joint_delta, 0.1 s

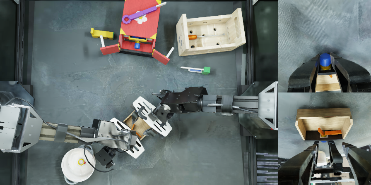R joints -4 17 23 -136 -35 -80, -59 -13 63, -37 37 -85, -71 -70 1, 43. L joints -10 29 6 -2 56 126, -91 32 18, -4 3 -100, 72 69 -1, 17. Camera 3 4 952, 7 -2 -100, 0 -100 2

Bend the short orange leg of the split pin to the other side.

R490494504502503498501 L500500500500500500483
